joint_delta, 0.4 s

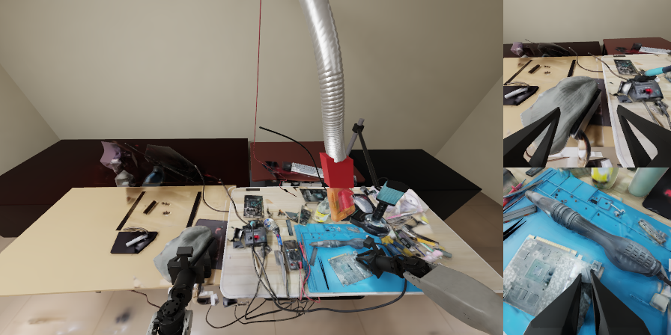R joints 6 -66 30 89 -44 -14 19, 481 -435 21, 53 38 -76, 58 -81 0, 15. L joints -31 4 3 -125 4 27 -1, 441 259 172, 92 3 -40, 3 -100 -2, 89. Torso joints -221. Base. Camera 152 63 812, 78 -2 -63, -2 -100 1

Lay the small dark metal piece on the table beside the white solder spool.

R503496498510495497500496 B500500500
